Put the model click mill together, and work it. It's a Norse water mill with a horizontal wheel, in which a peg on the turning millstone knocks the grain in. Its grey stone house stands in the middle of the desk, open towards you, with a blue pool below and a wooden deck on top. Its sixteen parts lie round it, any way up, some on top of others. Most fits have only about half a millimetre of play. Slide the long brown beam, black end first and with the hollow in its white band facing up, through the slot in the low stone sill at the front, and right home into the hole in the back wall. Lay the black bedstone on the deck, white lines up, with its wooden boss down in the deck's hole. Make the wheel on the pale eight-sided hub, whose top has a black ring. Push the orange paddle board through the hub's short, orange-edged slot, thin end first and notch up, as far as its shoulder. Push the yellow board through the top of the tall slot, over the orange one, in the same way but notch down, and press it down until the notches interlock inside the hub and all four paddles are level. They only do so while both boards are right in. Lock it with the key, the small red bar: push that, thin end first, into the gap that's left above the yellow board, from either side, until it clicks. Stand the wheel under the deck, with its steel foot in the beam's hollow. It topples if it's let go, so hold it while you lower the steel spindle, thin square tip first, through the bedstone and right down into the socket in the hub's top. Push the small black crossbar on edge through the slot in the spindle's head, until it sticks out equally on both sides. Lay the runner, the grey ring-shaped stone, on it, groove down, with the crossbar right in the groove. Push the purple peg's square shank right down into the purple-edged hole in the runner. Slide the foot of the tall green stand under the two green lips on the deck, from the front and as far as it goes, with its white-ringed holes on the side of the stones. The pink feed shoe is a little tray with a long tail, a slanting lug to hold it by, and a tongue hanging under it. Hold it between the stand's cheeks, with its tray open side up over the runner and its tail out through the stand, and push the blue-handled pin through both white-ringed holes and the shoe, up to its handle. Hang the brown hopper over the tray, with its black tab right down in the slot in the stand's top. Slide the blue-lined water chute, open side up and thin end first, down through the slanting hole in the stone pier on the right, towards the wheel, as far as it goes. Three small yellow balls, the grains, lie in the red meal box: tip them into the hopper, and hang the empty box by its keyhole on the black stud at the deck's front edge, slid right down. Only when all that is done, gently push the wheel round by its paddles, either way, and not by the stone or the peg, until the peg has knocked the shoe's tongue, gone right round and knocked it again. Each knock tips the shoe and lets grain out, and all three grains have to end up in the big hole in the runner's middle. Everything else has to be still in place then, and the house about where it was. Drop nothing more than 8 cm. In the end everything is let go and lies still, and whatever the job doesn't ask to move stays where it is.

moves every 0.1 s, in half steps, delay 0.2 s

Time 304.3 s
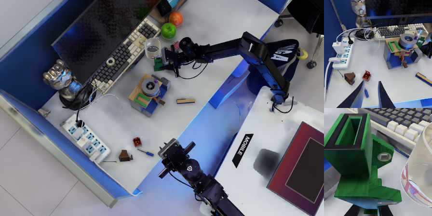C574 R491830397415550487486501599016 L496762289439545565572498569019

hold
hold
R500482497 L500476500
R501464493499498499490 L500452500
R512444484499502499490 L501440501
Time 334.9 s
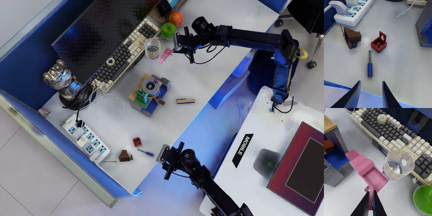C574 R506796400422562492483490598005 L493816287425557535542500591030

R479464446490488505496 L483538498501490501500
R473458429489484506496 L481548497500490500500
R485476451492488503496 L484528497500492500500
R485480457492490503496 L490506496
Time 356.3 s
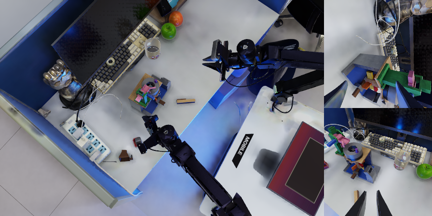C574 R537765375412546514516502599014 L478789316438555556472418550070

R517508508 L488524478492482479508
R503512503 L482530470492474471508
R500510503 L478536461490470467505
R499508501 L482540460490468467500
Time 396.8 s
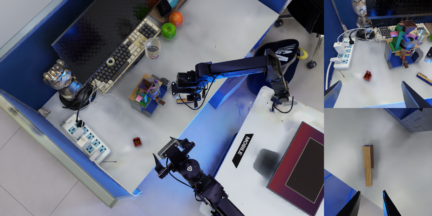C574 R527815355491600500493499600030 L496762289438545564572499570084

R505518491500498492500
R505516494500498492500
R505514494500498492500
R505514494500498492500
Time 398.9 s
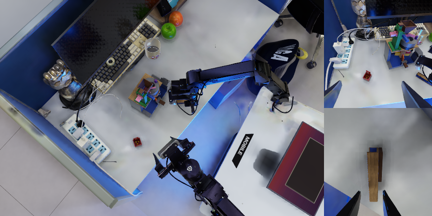C574 R527826353501600499490501600030 L496762289438545564572499570084

R497520503
R497518503
R497514503
R499514501
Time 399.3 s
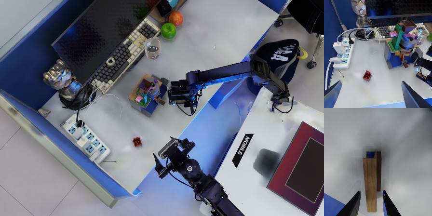C574 R527830353501600499491501600030 L496762289438545564572499570084

R500516503
R500516503
R497510503
R497504503
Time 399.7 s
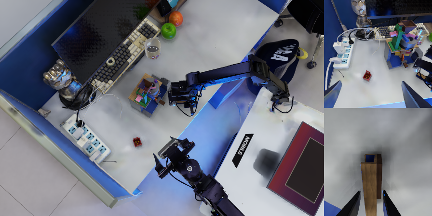C574 R527833353501600499491501600030 L496762289438545564572499570084

R499502504500500500470
R497500503500500500470
R499500501501500501484
R500500503501502501488
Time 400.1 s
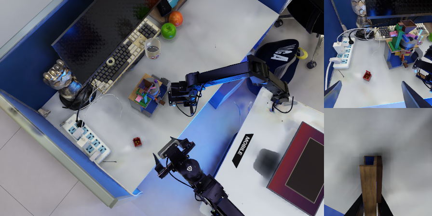C574 R527833353501600499491501600015 L496762289438545564572499570084

R500500503500502500488
R500500500500500500488
hold
hold
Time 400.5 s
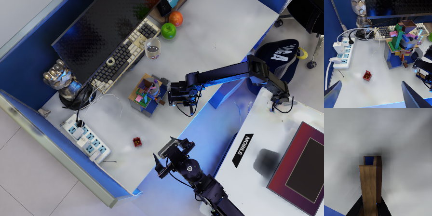C574 R527833353501600499491501600013 L496762289438545564572499570084

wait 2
R504480501
R509458502
R530454514499516501490
R545464525499532501490
R552482529499542499490
R548490527499544501490
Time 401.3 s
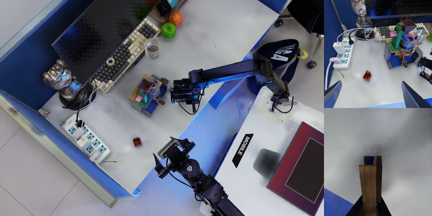C574 R531828354501600499496501600013 L496762289438545564572499570084

R544492523500544503490
R538494524500546503490
R536496522499546501490
R535498521499546501490
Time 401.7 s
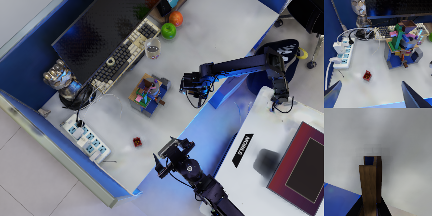C574 R541826360502600499523500597013 L496762289438545564572499570084

R534498522500546503490
R534498522500546503490
R531498525500546503490
R531498525500546503490
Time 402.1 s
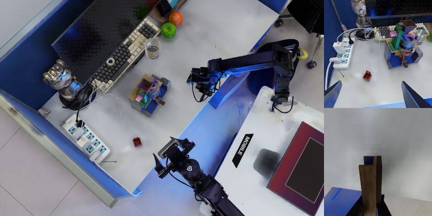C574 R549826364501600498550501587013 L496762289438545564572499570084

R530498527500544500490
R528498528500544500490
R527498533500546500490
R526498534500546503490
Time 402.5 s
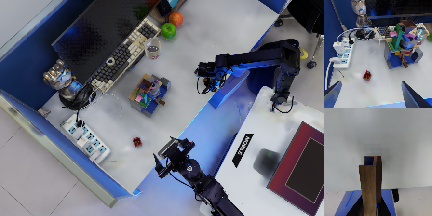C574 R556826369501600498572500569013 L496762289438545564572499570084

R523500537500544503490
R522500539500544500490
R516500545500544500490
R512500549500544500490
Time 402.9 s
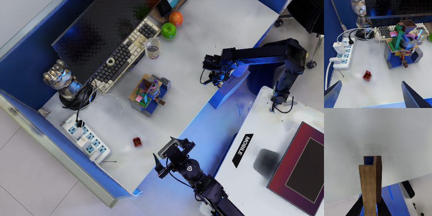C574 R561826376500600498589501545013 L496762289438545564572499570084

R508500551501542501490
R504500547501538501490
R502500537500530500490
R501506528500520500490
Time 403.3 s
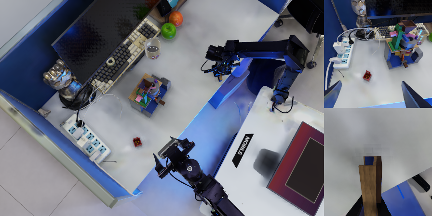C574 R564826385500600499598500520013 L496762289438545564572499570084

R501512523500514500490
R501512520500512500490
R501510517500510500490
R501510514500508500490
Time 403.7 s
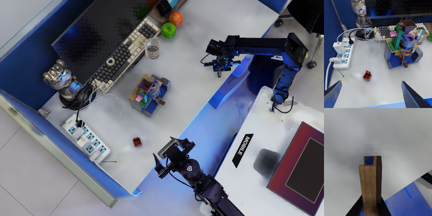C574 R564827391500600499600501507013 L496762289438545564572499570084

R501510514500508500490
R501508514500508500490
R501508514500508500490
R500506508
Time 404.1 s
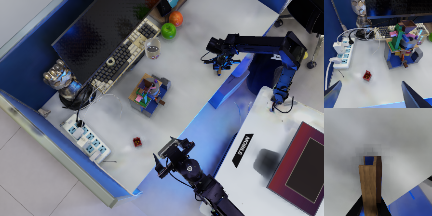C574 R565829394499600499600501501013 L496762289438545564572499570084

R499504504
hold
hold
hold
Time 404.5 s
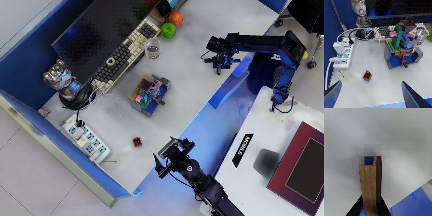C574 R565830395499600499600501499013 L496762289438545564572499570084

R500506500
R500510500
R500514500
R500514500501500499490
R500512500
R500512500
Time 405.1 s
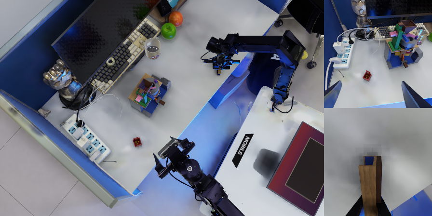C574 R565832395499600499600501499013 L496762289438545564572499570084

R501508501
R501504501
hold
hold
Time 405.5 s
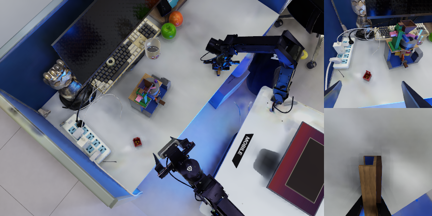C574 R565833395499600499600501499013 L496762289438545564572499570084

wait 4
R501502501500500500514
R501502501500500500512
R500500500500500500509
R494500500
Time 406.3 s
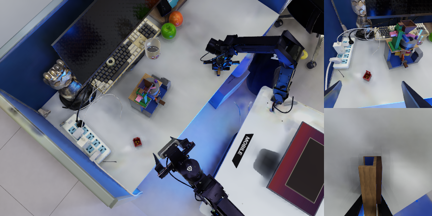C574 R565833395500600499600500499019 L496762289438545564572499570084

R494500500
R494500500
R494478500
R494456500
R499440499
R504436496
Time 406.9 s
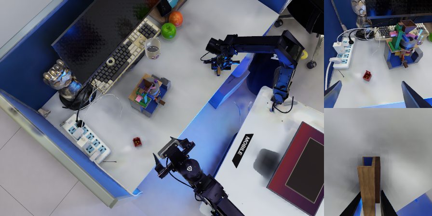C574 R565832395500600499600500498024 L496762289438545564572499570084

R509448508486498498508
R510456522470498497508
R513474525459498498511
R512484516453496498508
